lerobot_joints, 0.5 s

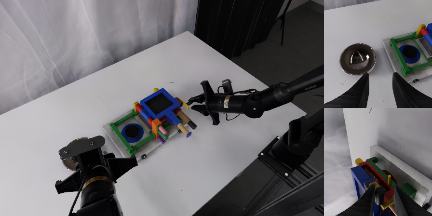R joints 24 84 -21 22 -26 89, 311 -155 102, 79 27 -55, -57 1 -82, 25. L joints -18 48 -34 -2 29 2, 259 224 227, 75 -19 -63, -27 -96 -3, 30. Camera 0 227 697, 49 -37 -79, -60 -80 0
{"right_j1.pos": 24.0, "right_j2.pos": 84.2, "right_j3.pos": -20.8, "right_j4.pos": 22.2, "right_j5.pos": -26.1, "right_j6.pos": 88.6, "right_grip.pos": 25, "left_j1.pos": -17.9, "left_j2.pos": 48.4, "left_j3.pos": -34.4, "left_j4.pos": -1.9, "left_j5.pos": 28.9, "left_j6.pos": 2.2, "left_grip.pos": 30}

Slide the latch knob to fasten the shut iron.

{"right_j1.pos": 23.4, "right_j2.pos": 85.0, "right_j3.pos": -21.6, "right_j4.pos": 20.4, "right_j5.pos": -27.0, "right_j6.pos": 90.1, "right_grip.pos": 26, "left_j1.pos": -17.9, "left_j2.pos": 48.4, "left_j3.pos": -34.4, "left_j4.pos": -1.9, "left_j5.pos": 28.9, "left_j6.pos": 2.2, "left_grip.pos": 30}
